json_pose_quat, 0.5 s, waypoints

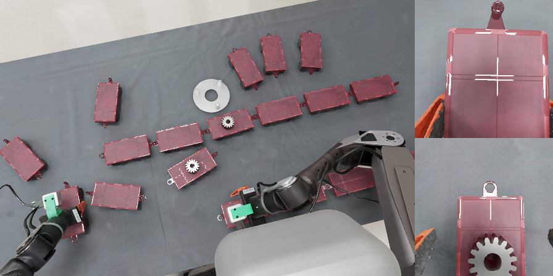R 208 -18 84, -2 50 -86, 100 2 -1, 98. L 359 500 33, 50 1 -86, 3 -100 0, 75. Camera 214 82 923, 28 -8 -96, -26 -97 0
{"right": {"position": [0.208, -0.018, 0.084], "rotation": [0.190, -0.678, -0.687, -0.179], "gripper": 0.098}, "left": {"position": [0.359, 0.500, 0.033], "rotation": [0.002, -0.965, -0.015, -0.262], "gripper": 0.075}}

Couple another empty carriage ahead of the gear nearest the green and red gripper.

{"right": {"position": [0.208, -0.018, 0.080], "rotation": [0.189, -0.677, -0.688, -0.181], "gripper": 0.099}, "left": {"position": [0.358, 0.500, 0.050], "rotation": [0.002, -0.965, -0.016, -0.262], "gripper": 0.061}}
